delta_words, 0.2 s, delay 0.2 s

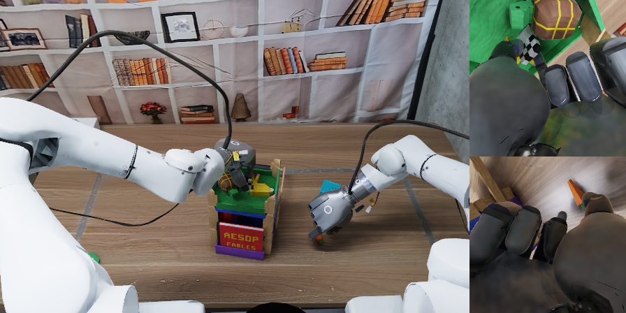R 234 924 670, -6 94 34, 99 0 16, 30, tips -60 -144 231, -59 -185 231, -28 -136 138, -7 -141 132, 7 -152 120. L 20 753 705, 1 100 9, 9 -9 99, 16, tips -61 154 218, -60 178 218, -32 148 126, -15 158 120, 5 162 111. Camera 963, -1 68 73, 100 1 0

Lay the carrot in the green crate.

R right 1 down 14 tipaway 0 close 1i500500500m500500500 L tipaway 0 open 2t500501500i500499500m500500500r500500500
